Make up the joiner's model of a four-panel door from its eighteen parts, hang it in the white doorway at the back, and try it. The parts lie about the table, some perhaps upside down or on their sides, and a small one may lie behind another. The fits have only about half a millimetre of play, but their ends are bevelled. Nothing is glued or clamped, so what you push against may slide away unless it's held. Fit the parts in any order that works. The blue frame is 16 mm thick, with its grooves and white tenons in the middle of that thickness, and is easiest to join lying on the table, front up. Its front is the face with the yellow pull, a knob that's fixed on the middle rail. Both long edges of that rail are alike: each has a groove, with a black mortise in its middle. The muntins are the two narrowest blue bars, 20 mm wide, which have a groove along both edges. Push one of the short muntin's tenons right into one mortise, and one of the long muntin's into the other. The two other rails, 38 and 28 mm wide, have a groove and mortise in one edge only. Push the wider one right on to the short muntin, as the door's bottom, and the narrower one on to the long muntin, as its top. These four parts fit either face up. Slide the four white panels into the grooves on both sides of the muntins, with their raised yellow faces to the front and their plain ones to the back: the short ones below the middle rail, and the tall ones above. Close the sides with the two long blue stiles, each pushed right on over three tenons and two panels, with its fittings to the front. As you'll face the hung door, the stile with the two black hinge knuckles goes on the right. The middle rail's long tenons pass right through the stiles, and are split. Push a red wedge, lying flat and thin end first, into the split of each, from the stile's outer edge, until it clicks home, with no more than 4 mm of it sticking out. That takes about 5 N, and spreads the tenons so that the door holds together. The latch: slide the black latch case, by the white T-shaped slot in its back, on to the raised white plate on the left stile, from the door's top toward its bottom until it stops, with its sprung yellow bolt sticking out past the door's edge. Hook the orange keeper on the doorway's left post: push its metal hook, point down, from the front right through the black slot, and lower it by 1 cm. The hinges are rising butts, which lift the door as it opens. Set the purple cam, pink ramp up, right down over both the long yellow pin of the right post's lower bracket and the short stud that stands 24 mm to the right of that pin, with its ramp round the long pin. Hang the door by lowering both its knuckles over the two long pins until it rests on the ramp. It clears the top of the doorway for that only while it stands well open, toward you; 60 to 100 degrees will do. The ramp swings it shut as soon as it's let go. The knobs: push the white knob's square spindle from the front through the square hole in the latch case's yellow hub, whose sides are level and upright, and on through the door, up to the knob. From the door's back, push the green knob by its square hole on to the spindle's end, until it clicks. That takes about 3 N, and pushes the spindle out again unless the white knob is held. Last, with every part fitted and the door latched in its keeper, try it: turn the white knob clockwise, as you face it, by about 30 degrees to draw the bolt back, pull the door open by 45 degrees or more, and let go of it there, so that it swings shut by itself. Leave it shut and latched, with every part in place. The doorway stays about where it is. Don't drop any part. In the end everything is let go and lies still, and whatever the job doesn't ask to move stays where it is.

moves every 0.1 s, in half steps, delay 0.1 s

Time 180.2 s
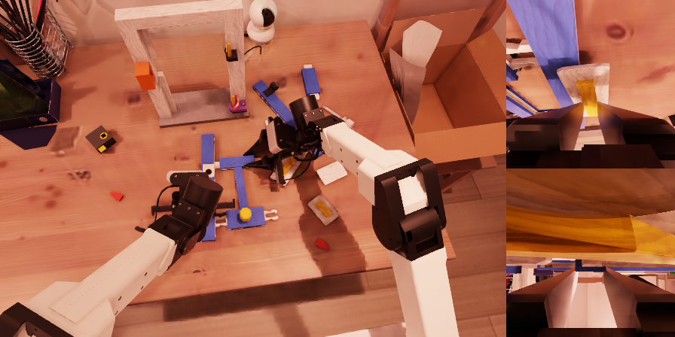C566 R496685336415552491511500401028 L467681313490578562401493492017

R475514466491492500490 L516492509505504493500
R475514466491492500490 L516492509505504493500
R475514466491492500490 L516492509505504493500
R475514466491492500490 L516492509505504493500
R475514466491492500490 L516492509503504494500
R475514466491492500490 L516492509503504494500
R475514466491492500490 L515492508503504494500
R475514466491492500490 L514490509506504495500
R475514466491492500490 L514490509506504495500
